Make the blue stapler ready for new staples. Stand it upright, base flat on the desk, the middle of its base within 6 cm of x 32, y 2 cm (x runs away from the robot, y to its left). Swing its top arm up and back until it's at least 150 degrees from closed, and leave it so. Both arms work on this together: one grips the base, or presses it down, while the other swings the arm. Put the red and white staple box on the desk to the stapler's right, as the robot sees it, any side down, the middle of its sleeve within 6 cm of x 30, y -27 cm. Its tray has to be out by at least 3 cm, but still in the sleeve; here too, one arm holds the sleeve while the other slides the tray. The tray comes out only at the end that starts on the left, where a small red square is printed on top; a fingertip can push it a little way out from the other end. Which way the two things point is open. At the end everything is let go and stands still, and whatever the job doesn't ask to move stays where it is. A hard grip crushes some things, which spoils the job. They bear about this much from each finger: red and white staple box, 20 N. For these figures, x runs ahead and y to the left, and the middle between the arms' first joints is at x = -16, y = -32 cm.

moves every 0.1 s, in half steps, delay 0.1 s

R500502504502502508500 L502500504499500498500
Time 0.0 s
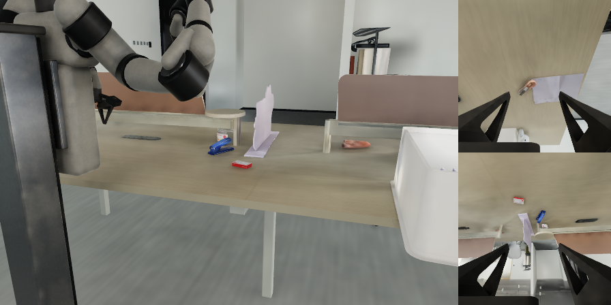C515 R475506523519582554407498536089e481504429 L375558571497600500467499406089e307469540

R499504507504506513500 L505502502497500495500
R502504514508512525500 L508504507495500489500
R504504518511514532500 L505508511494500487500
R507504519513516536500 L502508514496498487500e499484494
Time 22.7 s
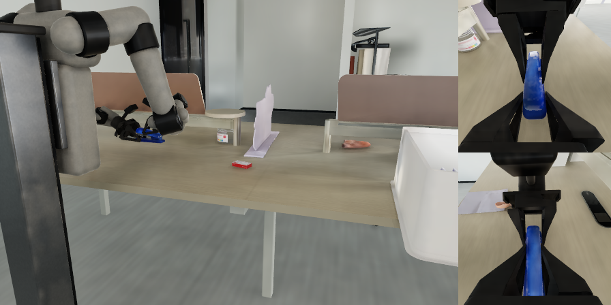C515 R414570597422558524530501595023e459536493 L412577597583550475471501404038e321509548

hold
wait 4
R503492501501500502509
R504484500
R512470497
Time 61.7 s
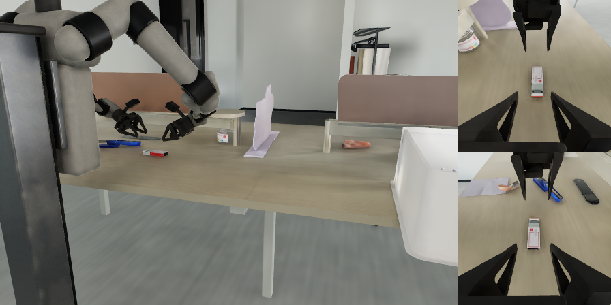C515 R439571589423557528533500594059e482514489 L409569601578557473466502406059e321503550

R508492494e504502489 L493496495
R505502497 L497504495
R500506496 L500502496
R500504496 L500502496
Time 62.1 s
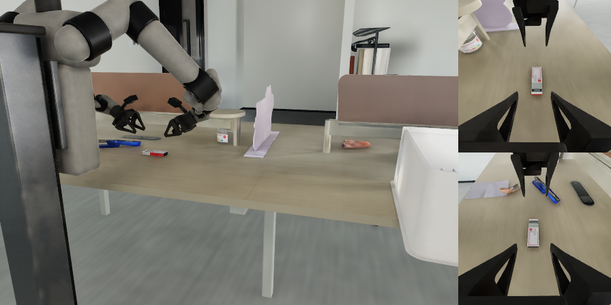C515 R440569588422557528534500594059e483513488 L408569600577557473466501406059e319501550

R502504495 L500504496
R501502497
R503504496
hold
hold
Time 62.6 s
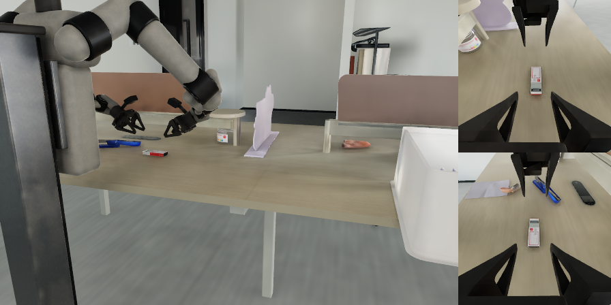C515 R440569588422557527533500594059e483513488 L408569600577557472466501406059e319501550

hold
hold
hold
hold
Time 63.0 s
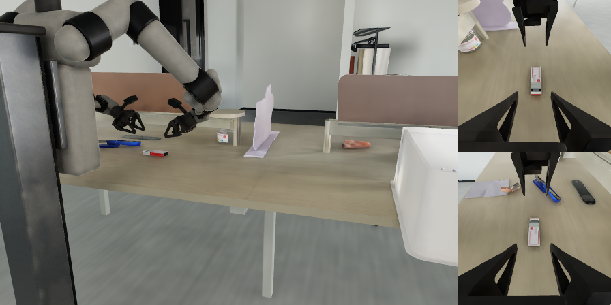C515 R440569588423557527533500594059e483513488 L408569600577557472466501406059e319501550

hold
hold
hold
hold
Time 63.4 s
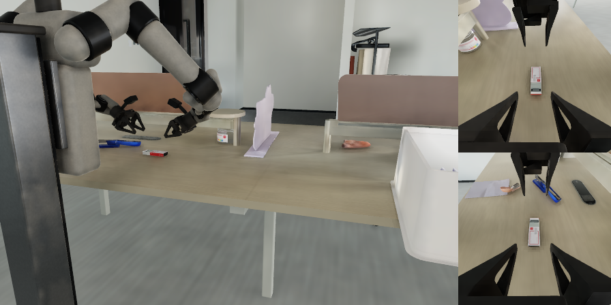C515 R440569588423557527533500594059e483513488 L408569600577557472466501406059e319501550

hold
hold
hold
hold
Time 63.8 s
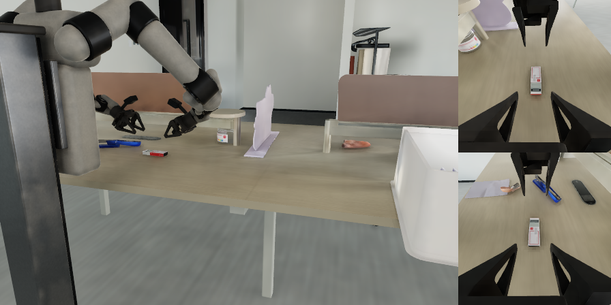C515 R440569588423557527533500594059e483513488 L408569600577557472466501406059e319501550

done
